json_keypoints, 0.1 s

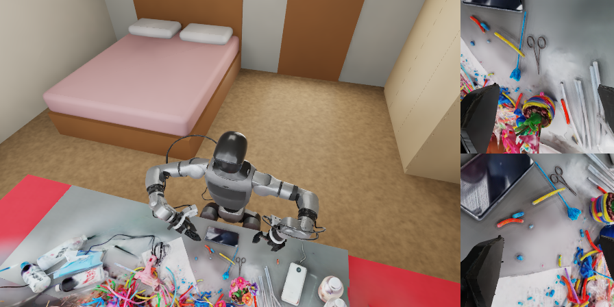R 209 -83 145, -1 71 -70, 66 54 53, 78. L 187 192 160, 10 -42 -90, -7 90 -43, 80. Camera 664 195 1141, -67 -20 -71, -28 96 0
{"right": {"points": [210.8, -168.3, 229.1, 177.0, -108.9, 118.9, 241.5, -56.3, 171.3]}, "left": {"points": [175.3, 242.8, 267.8, 183.6, 236.8, 138.2, 190.2, 147.0, 181.3]}}

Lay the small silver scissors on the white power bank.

{"right": {"points": [210.8, -168.2, 229.2, 176.5, -109.1, 118.6, 242.0, -55.8, 171.8]}, "left": {"points": [178.5, 239.3, 261.5, 183.7, 234.0, 131.8, 193.1, 144.2, 174.2]}}
